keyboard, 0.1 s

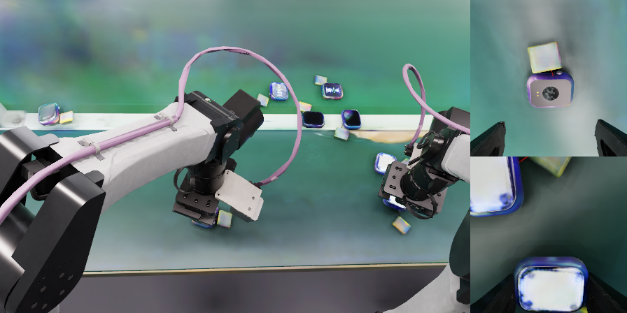R 368 692 315, 9 98 16, 91 -2 -41, 50. L -13 644 279, -2 100 1, -34 0 -94, 67. Camera 715, 5 86 50, 100 -6 0

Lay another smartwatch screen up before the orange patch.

R> r1 w1 x10 L> z5
